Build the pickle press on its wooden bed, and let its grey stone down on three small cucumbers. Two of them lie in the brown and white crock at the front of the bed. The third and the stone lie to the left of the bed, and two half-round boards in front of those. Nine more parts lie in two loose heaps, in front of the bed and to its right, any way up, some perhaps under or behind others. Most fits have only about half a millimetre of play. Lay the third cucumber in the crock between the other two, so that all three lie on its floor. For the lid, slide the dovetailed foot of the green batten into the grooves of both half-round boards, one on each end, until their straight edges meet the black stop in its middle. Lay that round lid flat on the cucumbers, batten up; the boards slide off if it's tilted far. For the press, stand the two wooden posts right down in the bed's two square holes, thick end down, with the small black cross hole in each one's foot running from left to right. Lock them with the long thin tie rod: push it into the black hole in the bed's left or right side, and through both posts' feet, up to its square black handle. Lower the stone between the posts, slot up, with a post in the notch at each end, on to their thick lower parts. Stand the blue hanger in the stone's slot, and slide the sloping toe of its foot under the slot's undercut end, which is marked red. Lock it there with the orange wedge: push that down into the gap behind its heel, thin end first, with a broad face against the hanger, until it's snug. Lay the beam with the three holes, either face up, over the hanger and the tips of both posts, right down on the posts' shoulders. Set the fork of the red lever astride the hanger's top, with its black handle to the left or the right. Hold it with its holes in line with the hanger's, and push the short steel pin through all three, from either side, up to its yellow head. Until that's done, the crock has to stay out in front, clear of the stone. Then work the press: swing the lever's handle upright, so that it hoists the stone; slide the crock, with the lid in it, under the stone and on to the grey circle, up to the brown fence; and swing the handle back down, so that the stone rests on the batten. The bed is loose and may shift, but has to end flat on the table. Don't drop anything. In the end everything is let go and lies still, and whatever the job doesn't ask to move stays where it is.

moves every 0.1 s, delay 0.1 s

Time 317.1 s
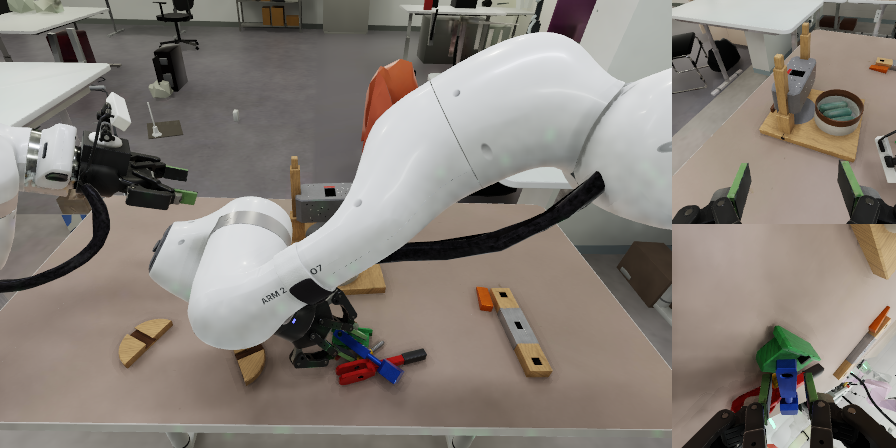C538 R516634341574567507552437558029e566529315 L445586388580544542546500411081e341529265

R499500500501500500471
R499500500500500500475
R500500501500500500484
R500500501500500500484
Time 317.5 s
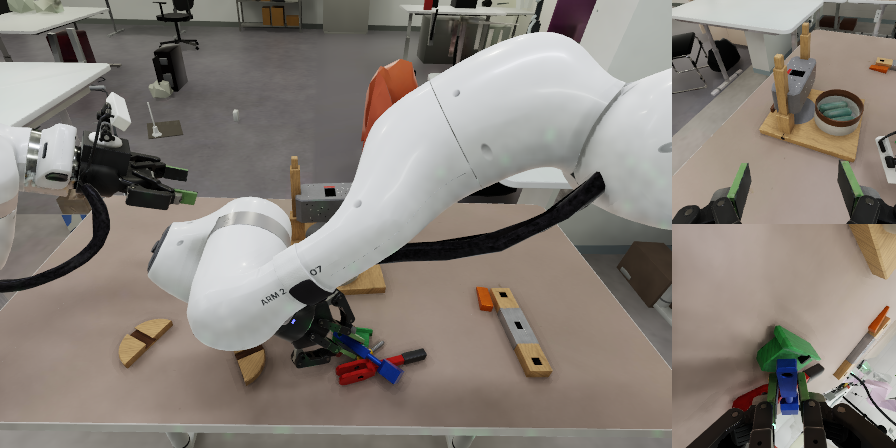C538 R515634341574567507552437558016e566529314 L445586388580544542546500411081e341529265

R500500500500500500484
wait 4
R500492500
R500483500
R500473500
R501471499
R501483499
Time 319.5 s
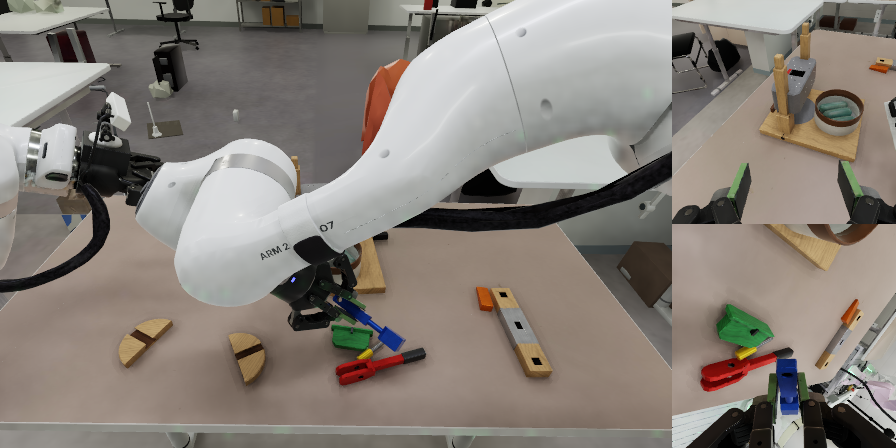C538 R515613346569571511556437553016e571520307 L445586388580544542546500411081e341529265

R497461515506500507490
R497458517506500508490
R498454516506500508490
R497455515506500507490
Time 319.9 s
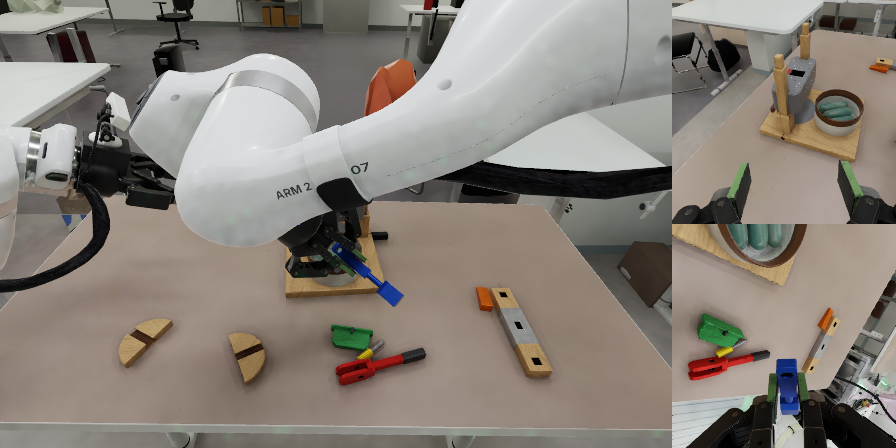C538 R513594353561577519564438546016e578513298 L445586388580544542546500411081e341529265

R497460518506501507490
R497462518507501508490
R496472522508500510490
R496482525510500511490
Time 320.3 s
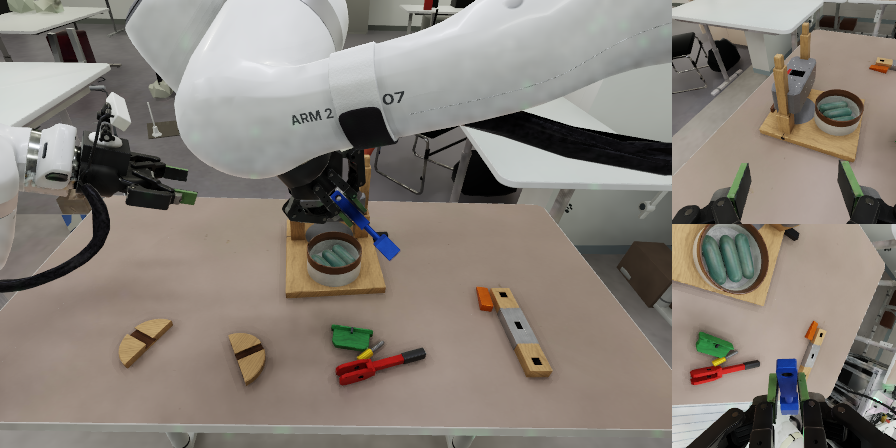C538 R512575362550582528573442538016e583508289 L445586388580544542546500411081e341529265

R496491528511500512490
R496493529511500512490
R496492528511500512490
R495493527511501512490
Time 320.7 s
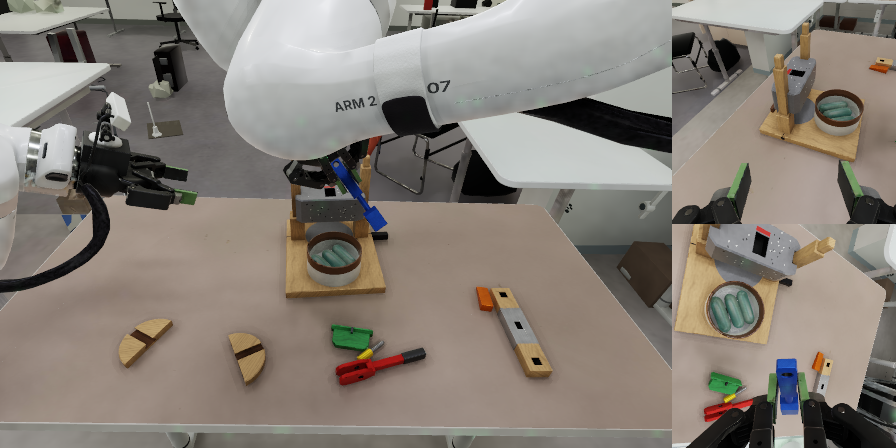C538 R510571374536583542582451528016e587506282 L445586388580544542546500411081e341529265

R495498528512501513490
R496502528512500513490
R496506528512500512490
R495506529512501512490
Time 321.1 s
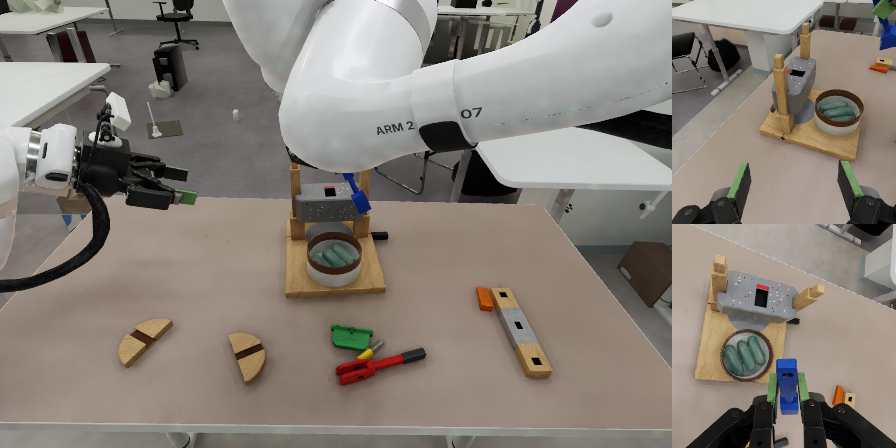C538 R508570384522581554590462520016e589505278 L445586388580544542546500411081e341529265

R494506529511501512490
R495506530511500512490
R495507529512500512490
R494509528513500513490
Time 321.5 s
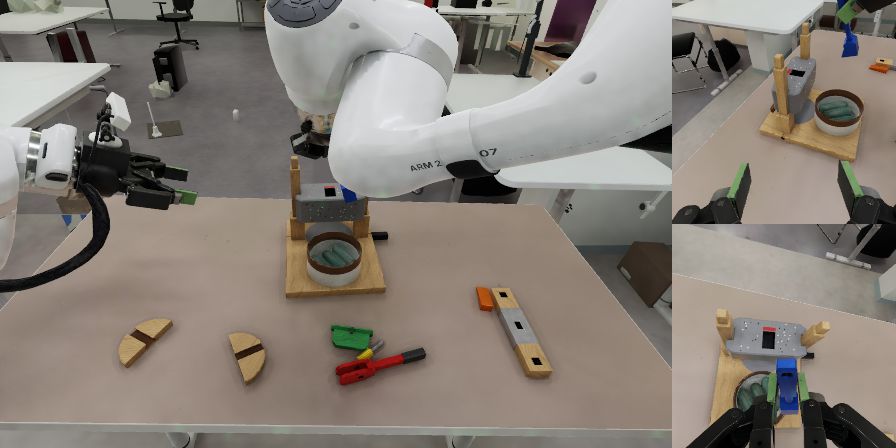C538 R506573398508572569597478513016e590504279 L445586388580544542546500411081e341529265

R494511526511500511490
R495509524509500509490
R495506519507501508490
R497502510504500504490
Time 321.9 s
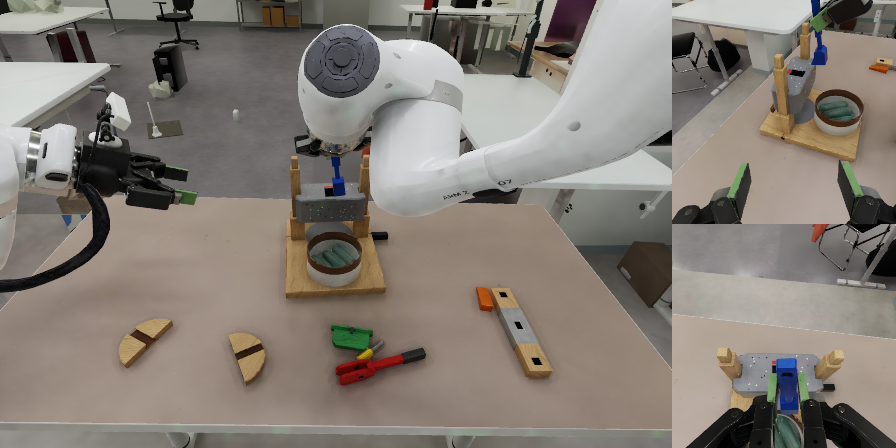C538 R504576407499563578599489510016e591505283 L445586388580544542546500411081e341529265

R498502508504500503490
R497502509504500504490
R497504511504500504490
R498504510503500504490
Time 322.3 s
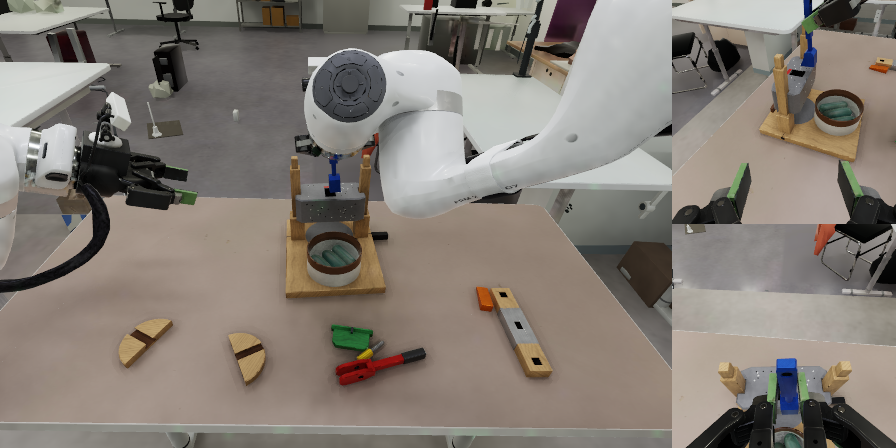C538 R504578410496558581599494509016e591506286 L445586388580544542546500411081e341529265

R497501508503500503490
R497502507503500503490
R497503508503500503490
R497501507502499503490
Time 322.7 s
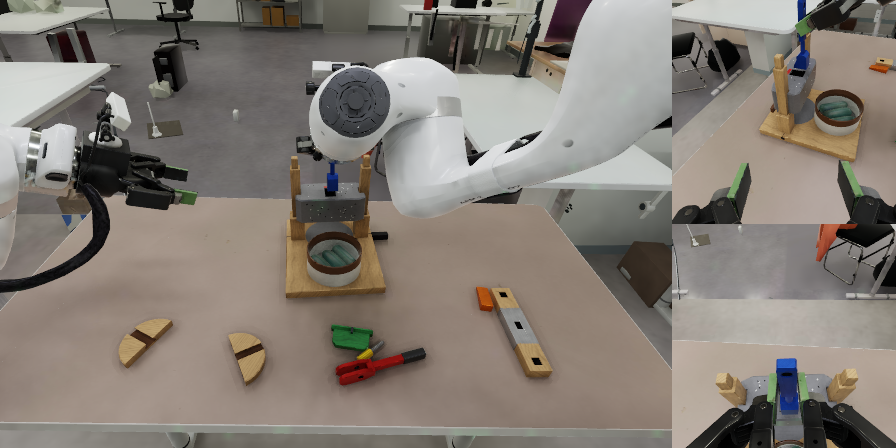C538 R503579413494555583600498508016e591506288 L445586388580544542546500411081e341529265

R498501504
R499499502
hold
hold
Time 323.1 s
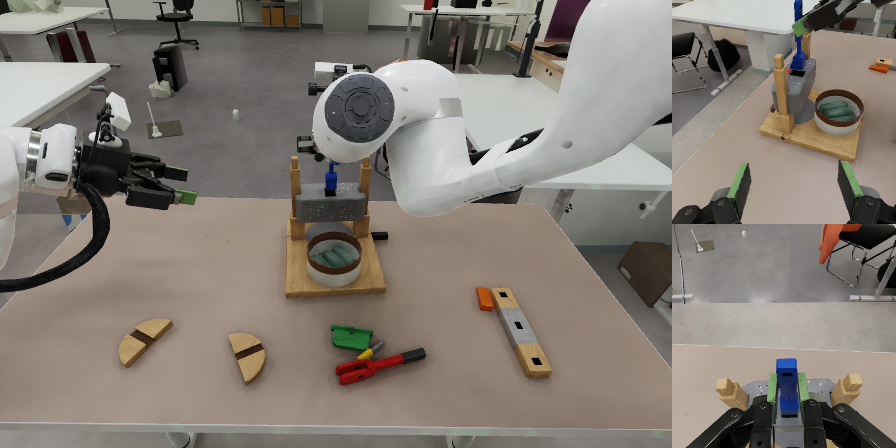C538 R503579415492554584600500509016e591507290 L445586388580544542546500411081e341529265

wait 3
R500503501
R500506500
R500507500
R500506500
R500506500
